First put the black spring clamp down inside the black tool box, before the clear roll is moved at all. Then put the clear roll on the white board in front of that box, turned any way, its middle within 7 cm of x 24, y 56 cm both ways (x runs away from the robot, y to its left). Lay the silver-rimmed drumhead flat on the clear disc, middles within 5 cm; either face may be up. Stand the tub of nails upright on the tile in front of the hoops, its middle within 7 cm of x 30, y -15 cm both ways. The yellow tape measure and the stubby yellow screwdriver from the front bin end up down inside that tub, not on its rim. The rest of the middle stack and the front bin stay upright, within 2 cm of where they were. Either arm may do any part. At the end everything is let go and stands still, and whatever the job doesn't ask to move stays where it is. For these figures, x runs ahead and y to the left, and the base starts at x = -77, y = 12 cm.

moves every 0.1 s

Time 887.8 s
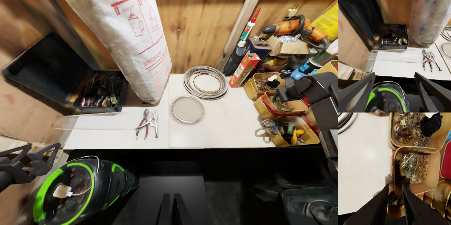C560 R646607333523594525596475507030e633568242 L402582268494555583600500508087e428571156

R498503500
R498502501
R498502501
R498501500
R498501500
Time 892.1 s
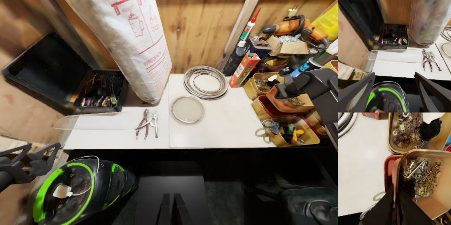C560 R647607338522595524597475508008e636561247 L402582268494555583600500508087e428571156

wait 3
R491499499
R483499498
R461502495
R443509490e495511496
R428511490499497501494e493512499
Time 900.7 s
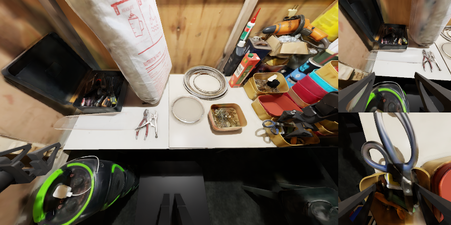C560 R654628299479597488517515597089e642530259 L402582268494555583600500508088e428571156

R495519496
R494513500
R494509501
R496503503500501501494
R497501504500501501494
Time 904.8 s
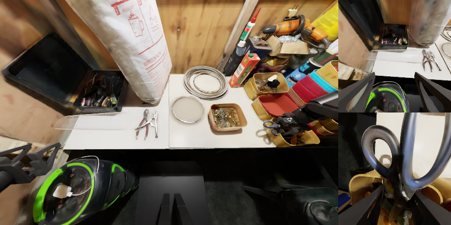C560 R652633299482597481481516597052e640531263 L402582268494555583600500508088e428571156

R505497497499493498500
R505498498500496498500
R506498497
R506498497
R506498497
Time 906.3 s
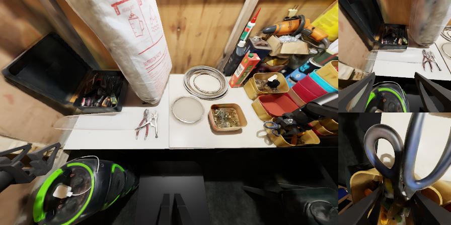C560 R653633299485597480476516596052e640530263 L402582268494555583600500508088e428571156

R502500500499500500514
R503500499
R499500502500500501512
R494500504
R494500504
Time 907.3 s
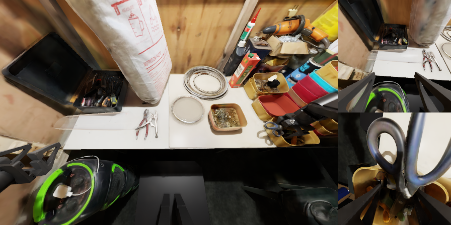C560 R655632298486597479476517596066e640530263 L402582268494555583600500508088e428571156

R497500502
R497500502
R498500502
R499501501
R499501501
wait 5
R500496501
R501492501
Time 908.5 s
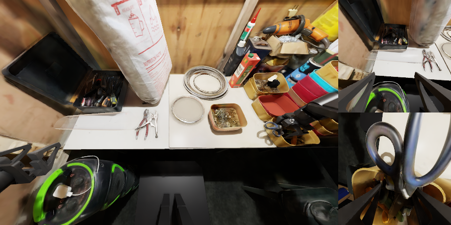C560 R654632299485597479476517596066e640530262 L402582268494555583600500508088e428571156

R501489504504503500495
R499489504507505500495
R499491501510509502490
R498494499512512502490
R500499494507509501490
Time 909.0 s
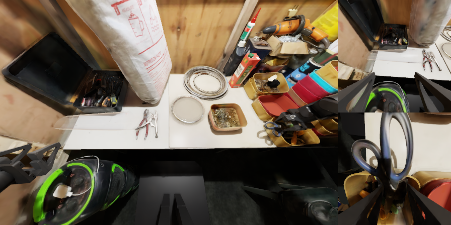C560 R652628304482598498489500599051e643527256 L402582268494555583600500508088e428571156

R500500492503504501490
R500501496502502500490
R500501494500501500490
R502501493499501500490
R502500494499501500490
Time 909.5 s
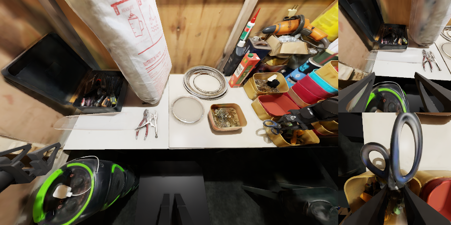C560 R651628304481598501491497600032e644527254 L402582268494555583600500508088e428571156

R503500494499501500490
R503500494499501500495
R503500494499500500495
R502498495500500500495
R502496497500500500505
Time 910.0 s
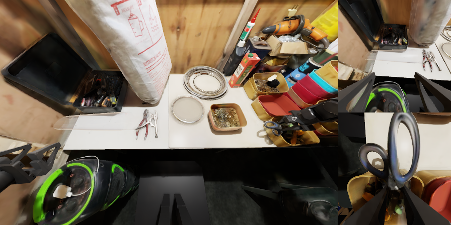C560 R651628302481598500491498600031e644526254 L402582268494555583600500508088e428571156

R500495502
R500494507
R497495513500500499500
R496497518
R494499524502499498500
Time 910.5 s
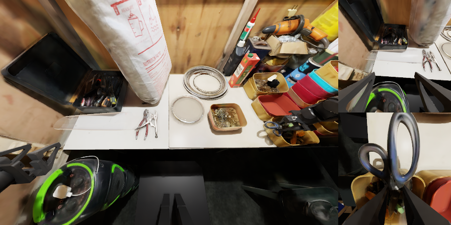C560 R651628303482598498492501600031e644526254 L402582268494555583600500508088e428571156

R494500524
R497501517
R498503512
R497502509
R496502508
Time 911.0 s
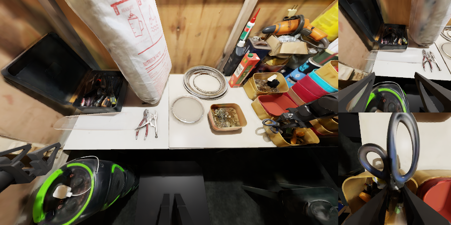C560 R651628306483599499493500600030e643528257 L402582268494555583600500508088e428571156

R496502508
R496502508
R496502508
R495502508
R495502506
R495502506
R495501505
R495501505
R495501505
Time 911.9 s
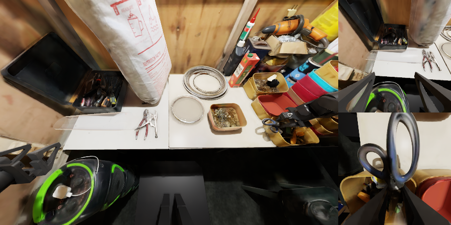C560 R651628307483599499492500600030e643528257 L402582268494555583600500508088e428571156

R495501504
R496501503
R496501503
R496501503
R496501502
R496501502
R497501502
R497501502
R497501502
R497501502
R497501501
R497501501
R497501501
R497501501
R497500502500499501504
R496498502
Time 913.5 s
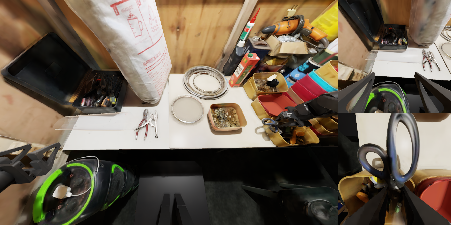C560 R651628308483599499492499600030e643528258 L402582268494555583600500508088e428571156

R495498504
R494498505
R495499505
R495501503
R496501502501500500514
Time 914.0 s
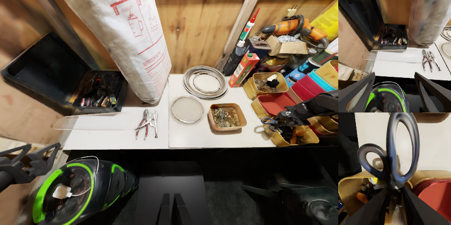C560 R650628309484599499492500600032e642528258 L402582268494555583600500508088e428571156

R496501502500500500510
R496499500500500501505
R498499500
R497499500
R498499501
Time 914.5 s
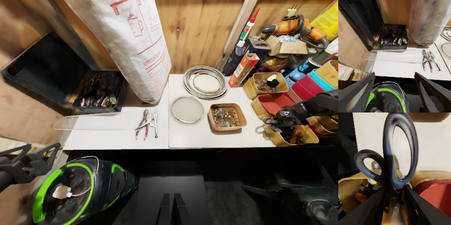C560 R650628309485599499492500600039e642528258 L402582268494555583600500508088e428571156

R499493501
R500488501
R504481498503501502494
R510475496506502502494
R516477489511505502488
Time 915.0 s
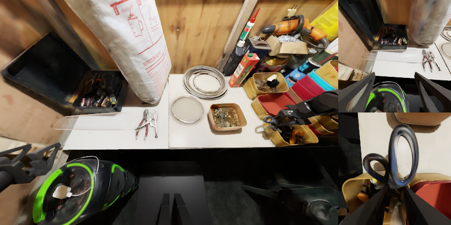C560 R647623310479598505491493599035e644526255 L402582268494555583600500508088e428571156

R522482481515508502488
R527491468512508501488
R527498463508507501504
R519503477504505500500
R516508485500503498500
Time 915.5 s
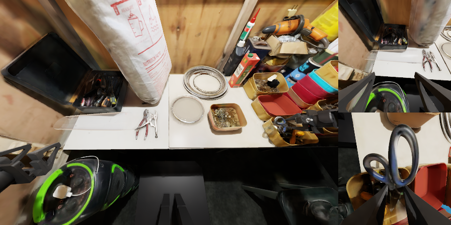C560 R652620304475593528501472596035e648519242 L402582269494555583600500508088e428571156

R512506491
R512504490498502498500
R512502491498502498500
R513502491498502497500
R513501492498502497500
R512501492498502498500
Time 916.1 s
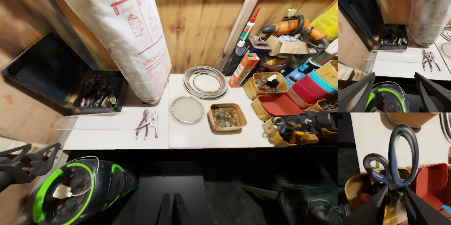C560 R652621304475593528501471596035e648519242 L402582268494555583600500508088e428571156

R511501493499502498500
R508500494
R505500496
R504498498
R504498498
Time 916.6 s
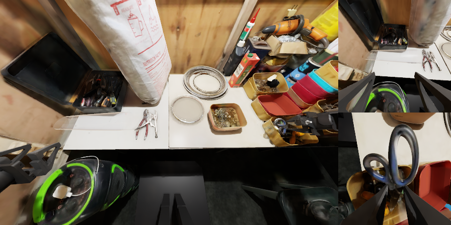C560 R654622303476593527502472596035e648520242 L402582268494555583600500508088e428571156

R503498499
R502499499
R502499499
R502499499
R502499499
R502499499
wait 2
R499500502497500499500
R496500504495499499500
R490500513493497499500
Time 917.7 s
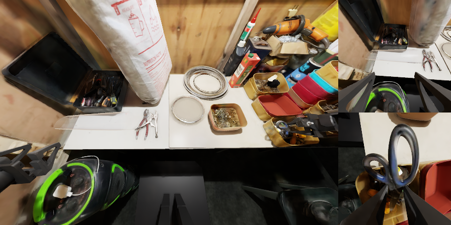C560 R655622299478596519502481598035e647520243 L402582268494555583600500508088e428571156

R485499522491496499500
R481500528491496500500
R478500528491496500500
R480504524494497500500
R483507520497497501500
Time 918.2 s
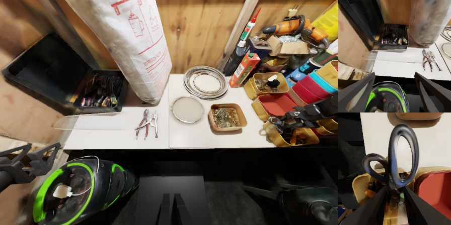C560 R650623305481598501498498600035e645525252 L402582268494555583600500508088e428571156

R489509511498498501500
R491510510
R490509509
R488509508501498502500
R487507508501498502500
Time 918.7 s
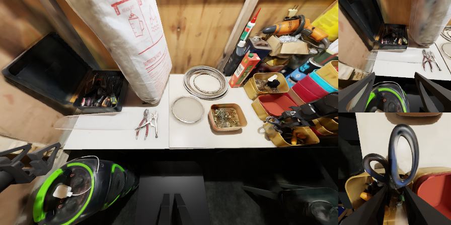C560 R651625307482598502498498600035e644526255 L402582268494555583600500508088e428571156

R487506505499498502500
R487505505499498503500
R488505507500498502500
R487505507
R487504507500498502500
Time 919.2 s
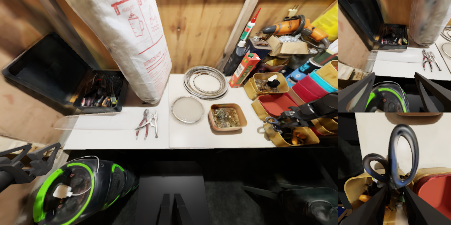C560 R650626307482598501498498600035e644527255 L402582268494555583600500508088e428571156

R489503505
R494502503
R496501502
R497500501
hold
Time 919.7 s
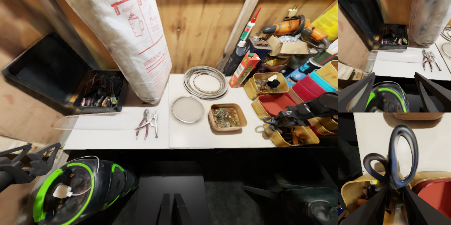C560 R648627308481598501497498600035e643528256 L402582268494555583600500508088e428571156

hold
R500498500500500496500
R501497500499500491500
R500495499499499487500
R501494500499500485500
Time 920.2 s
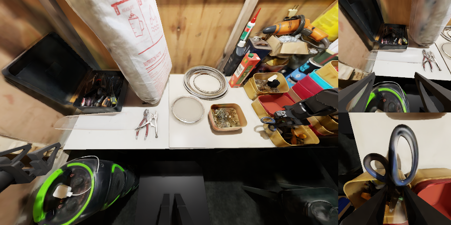C560 R649626308497600499497501600035e643528256 L402582268494555583600500508088e428571156

R499495498499508491500
R500497497499516496500
R506498497499521498500
R509498497500524499500
R509499497499522500500
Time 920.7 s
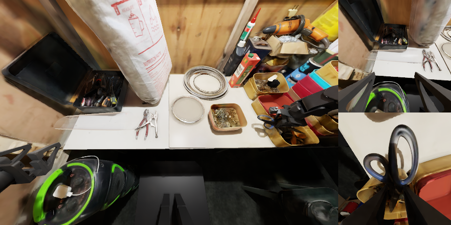C560 R647625307500600496529504596035e644529253 L402582268494555583600500508088e428571156

R510500495499521500500
R510501497499513503500
R509502497499504507500
R509503498499502506500
R508503500500502505500
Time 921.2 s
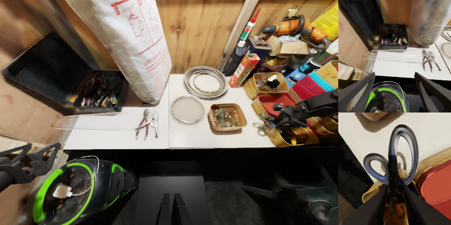C560 R647626306487599496542509590035e644531254 L402582268494555583600500508088e428571156

R507502500
R507502500
R507501500
R507501500
R507502500
R507502500
R507502500499501497500
R507501500499501497500
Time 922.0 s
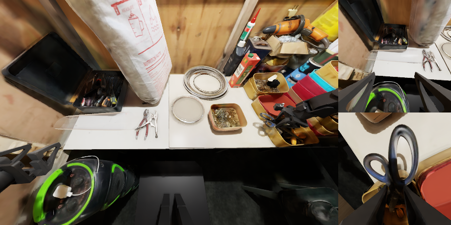C560 R647626306485599496542510590035e643531254 L402582268494555583600500508088e428571156

R506501500
R506501500
R507502500
R507501500
R506501500
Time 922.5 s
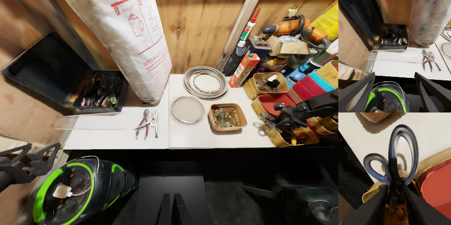C560 R647626306485599495542511590035e643531255 L402582268494555583600500508088e428571156

R506501500
R506501500
R506500500
R506498500
R506498501500501498514
R507499502500501498510
R506499501500500499517
R505499501500500499511
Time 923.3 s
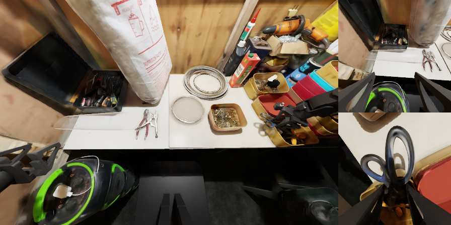C560 R648626307487599496543510590051e643531255 L402582268494555583600500508088e428571156

R505499500499500499509
R502499500
R501499501
hold
hold
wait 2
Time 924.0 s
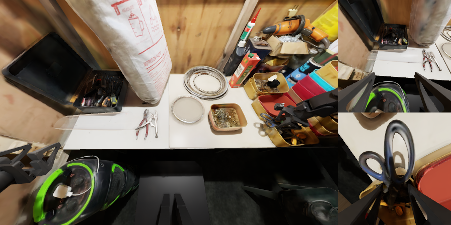C560 R649626306487599495543510590056e643531255 L402582268494555583600500508088e428571156

hold
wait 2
R502494500
R503489499
R505482499502504499500
R507476498503507499500
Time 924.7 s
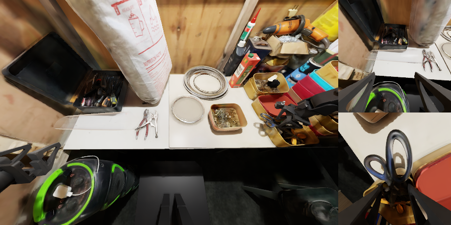C560 R648623306487599494545511589057e644530254 L402582268494555583600500508088e428571156

R513480494504515496500
R511487497506524494500
R509495489504525493494
R505498485504524495494
R503496487504523495494
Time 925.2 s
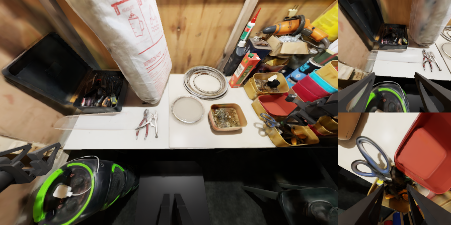C560 R654616309499599512581494558050e647523243 L402582268494555583600500508088e428571156

R503496487504524495500
R501497488504524495500
R500498486503524495500
R500497488503524496494
R499497489503523496494
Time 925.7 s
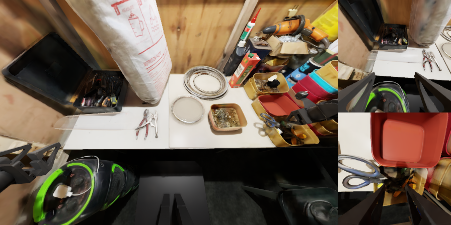C560 R658614307517597518598481510044e648518238 L402582268494555583600500508088e428571156

R503500490503519496493
R504504490502515497500
R507507491501508498494
R505510494
R505508493
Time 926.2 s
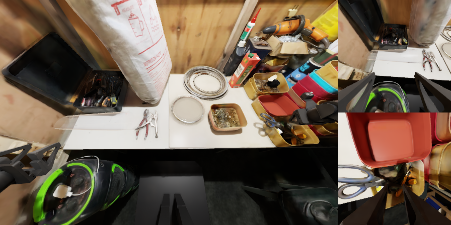C560 R660615306524595519597477492034e648518238 L402582268494555583600500508088e428571156

R504506494
R501504494
R500504494
R500504494
R500502496
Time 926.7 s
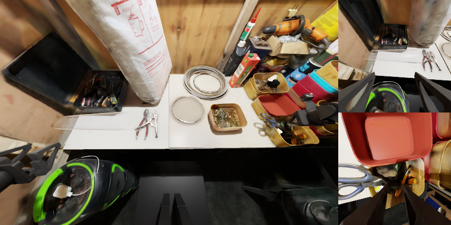C560 R661616305524595518597477492034e648519238 L402582268494555583600500508088e428571156

hold
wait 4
R501503502501501502494
R502506505502502503494
R506511509504504504488
R504516513506505506488
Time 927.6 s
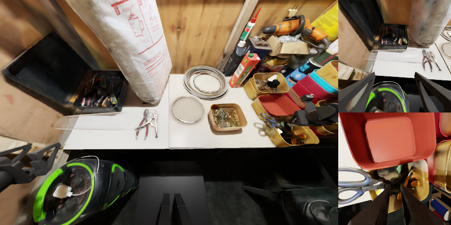C560 R661619307519596521598483488020e648520239 L402582268494555583600500508088e428571156

R505518510504504503488
R506517507502502501492
R505516506501501501494
R505516505
R503513504500501500496
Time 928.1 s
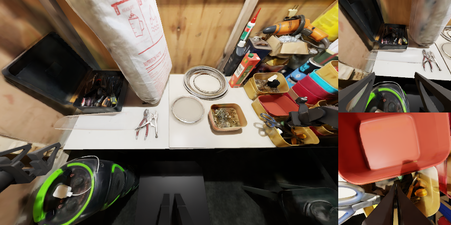C560 R663627310517596524598486484002e647526243 L402582268494555583600500508088e428571156

R502510503
R502505502
R501503501
R500502501
R500502501499499500504
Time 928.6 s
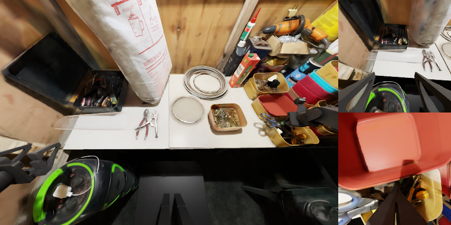C560 R664628310517596524598487484000e647528244 L402582268494555583600500508088e428571156

hold
R500501502
R499500502
hold
hold
R501504502
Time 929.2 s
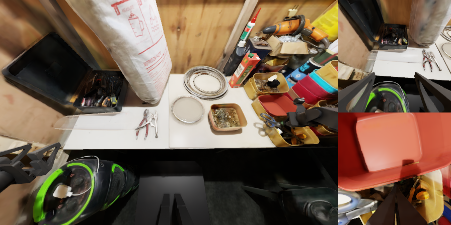C560 R664629310517596523598486485000e646529244 L402582268494555583600500508088e428571156

R502508503
R502512503
R503512503501500499500
R507508501502501497500
R508504499502501496500
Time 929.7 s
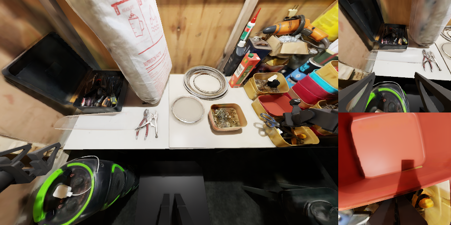C560 R665633313519595526598485484000e645532247 L402582268494555583600500508088e428571156

R508503497501500495500
R508504496500500496500
R505503497500501497500
R506503497500501497500
R502503497
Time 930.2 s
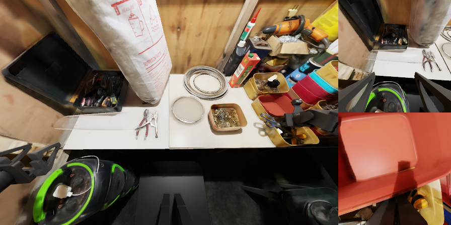C560 R668633313525593527596479483000e645533247 L402582268494555583600500508088e428571156

R500503496
R500503497
R500502497
R500502497
R500502497
R500502498
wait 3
R499497498
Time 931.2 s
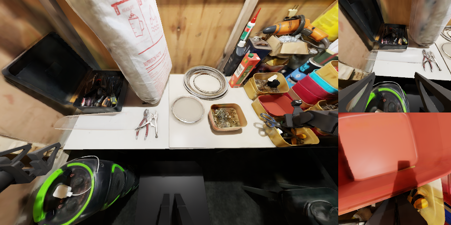C560 R668634312526593527596478483000e645532246 L402582268494555583600500508088e428571156

R498494498
R493484495
R488474492
R485463490501498500514
R480460490501497501505
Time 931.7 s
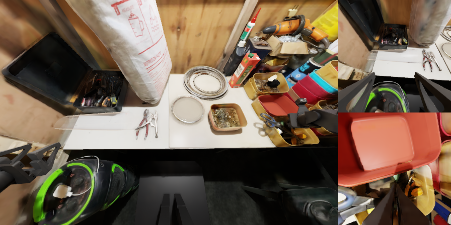C560 R664625308527593526596477484005e647526242 L402582268494555583600500508088e428571156

R478471493498487504505
R481481498496479506500
R493486501496477504511
R500486502497476503508
R507485504497477503512
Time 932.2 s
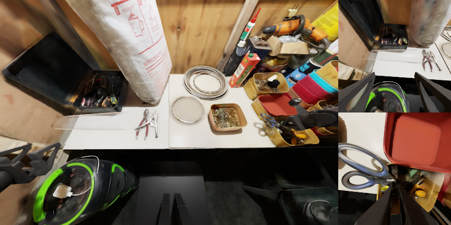C560 R653621304504597522595489530015e648520239 L402582268494555583600500508088e428571156

R508485503497477503508
R507486506497478503512
R503487508497477503509
R498489512498477504512
R497488513499477506508
